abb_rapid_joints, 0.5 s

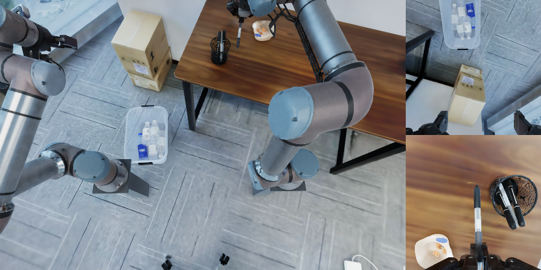R joints 101 -81 80 -102 -95 20, 585 -186 196, 25 -5 -97, 16 99 -1, 8. L joints 72 -126 111 -103 -81 -16, 378 472 267, 49 0 -87, -1 100 -1, 87. Camera -201 -16 909, 35 0 -94, -1 -100 0
T_ROB_R: MoveAbsJ [100.7,-81.1,80.5,-102.5,-95.1,19.8], vmax, fine, tool0;
T_ROB_R: g_MoveTo 8.5;
T_ROB_L: MoveAbsJ [72.3,-125.7,110.8,-102.6,-81.3,-15.7], vmax, fine, tool0;
T_ROB_L: g_MoveTo 87.4;

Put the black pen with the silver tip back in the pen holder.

T_ROB_R: MoveAbsJ [115.9,-83.0,89.8,-133.2,-112.2,28.0], vmax, fine, tool0;
T_ROB_R: g_MoveTo 0.0;
T_ROB_L: g_MoveTo 87.5;
